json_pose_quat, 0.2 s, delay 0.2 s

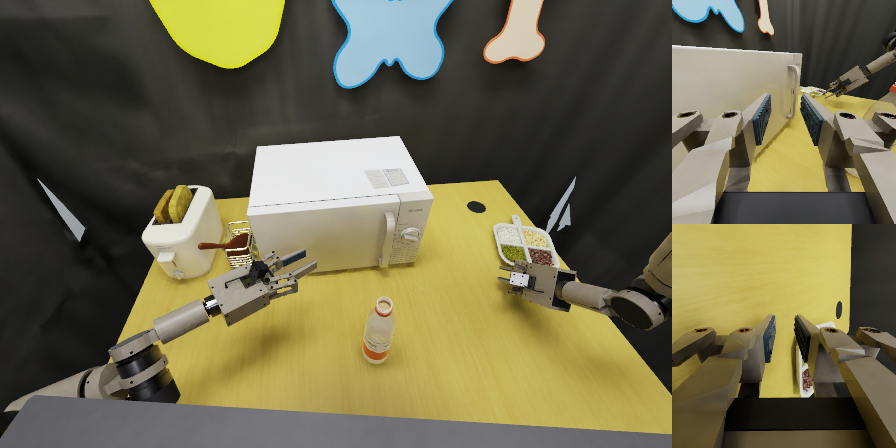R 530 -394 50, 70 9 -71, 71 -17 68, 20. L 436 98 200, 64 -76 -11, -77 -64 0, 31. Base. Head 3 45. Camera 75 7 673, 70 5 -71, 6 -100 -2
{"right": {"position": [0.530, -0.394, 0.050], "rotation": [0.213, 0.695, 0.610, 0.315], "gripper": 0.020}, "left": {"position": [0.436, 0.098, 0.200], "rotation": [0.282, 0.676, -0.315, 0.604], "gripper": 0.031}, "base": [0.000, 0.000, 0.000], "head": [0.055, 0.782]}

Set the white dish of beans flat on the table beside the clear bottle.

{"right": {"position": [0.553, -0.467, 0.062], "rotation": [0.283, 0.705, 0.603, 0.244], "gripper": 0.019}, "left": {"rotation": [0.282, 0.675, -0.315, 0.605], "gripper": 0.032}}
